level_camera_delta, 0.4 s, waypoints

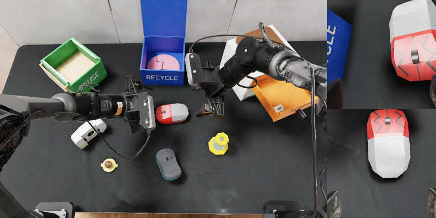R 81 617 330, -46 89 -4, -9 0 100, 77. L -61 652 343, 60 69 39, 10 42 -90, 78. Camera 718, -3 90 44, 100 3 0

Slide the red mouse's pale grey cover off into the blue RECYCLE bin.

R463534506500499501501 L495508493489504487501
